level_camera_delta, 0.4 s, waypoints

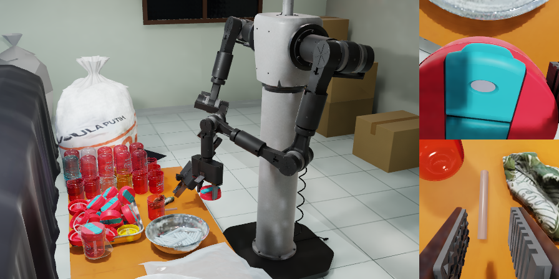R -144 907 1798, -63 76 -18, -27 0 96, 24. L -10 822 1632, 0 100 0, -69 0 72, 79. Camera 987, 0 34 94, 100 0 0

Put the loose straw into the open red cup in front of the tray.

R500524488500502499498 L502500497500499500485
